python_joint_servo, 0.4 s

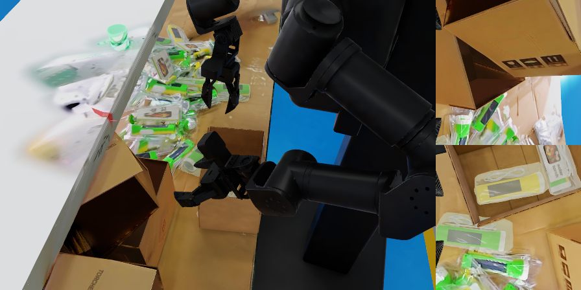R joints -63 -31 87 -123 -88 79 -31, 241 -27 232, 5 20 -98, 100 -9 4, 53. L joints 70 23 13 -140 20 12 2, 239 276 256, 81 -13 -58, -16 -99 0, 95. Camera -46 796 1082, 21 -61 -76, -94 -33 0
right.servo_j([-1.098, -0.547, 1.517, -2.152, -1.541, 1.386, -0.546])
right.gripper.move(0.053)
left.servo_j([1.214, 0.400, 0.226, -2.450, 0.357, 0.215, 0.033])
left.gripper.move(0.095)

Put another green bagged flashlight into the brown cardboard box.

right.servo_j([-1.143, -0.657, 1.638, -2.145, -1.363, 1.240, -0.400])
